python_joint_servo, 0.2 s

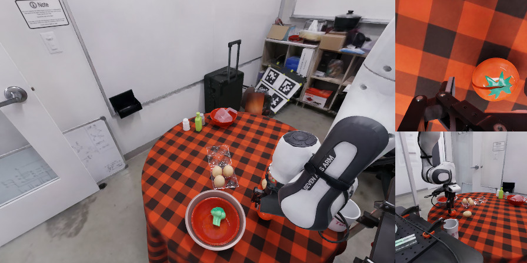R joints 14 39 -2 -139 20 178 51, 440 62 45, 0 0 -100, 86 51 0, 82. Camera 366 445 674, 59 -51 -63, -69 -73 -5
arm.servo_j([0.244, 0.684, -0.041, -2.423, 0.357, 3.098, 0.886])
arm.gripper.move(0.082)

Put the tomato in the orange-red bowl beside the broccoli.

arm.servo_j([0.230, 0.758, -0.026, -2.364, 0.358, 3.118, 0.884])
